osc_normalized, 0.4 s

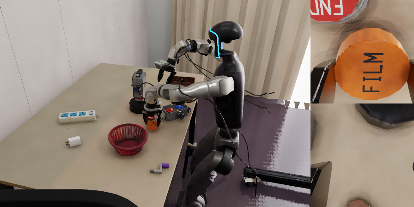R 336 -73 135, 23 43 -87, 86 -50 -2, 65. L 302 168 26, -1 0 -100, -100 -4 1, 54. Camera -97 1120 756, 32 -80 -51, -93 -37 0

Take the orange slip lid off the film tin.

[0.000, 0.000, 0.000, 0.000, 0.000, 0.000, -0.60, 0.000, 0.002, -0.046, 0.000, 0.000, 0.000, 0.69]
